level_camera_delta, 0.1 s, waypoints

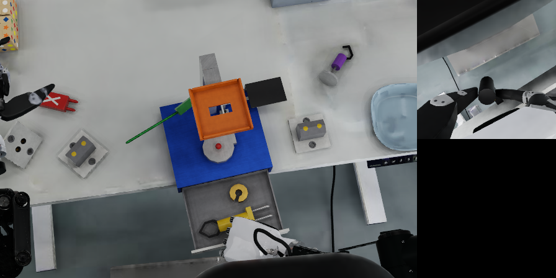R 69 1146 107, -6 99 -16, -93 0 38, 20, tips -15 124 191, -16 171 200, -26 128 150, -48 134 144, -69 139 137. L -311 952 422, 69 7 72, -67 -28 68, 97, tips 56 96 192, 55 213 197, 60 136 146, 80 139 136, 101 145 128. Camera 1181, 0 96 29, 100 0 0

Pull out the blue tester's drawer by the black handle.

R500500498499500500519t500495501i500505501
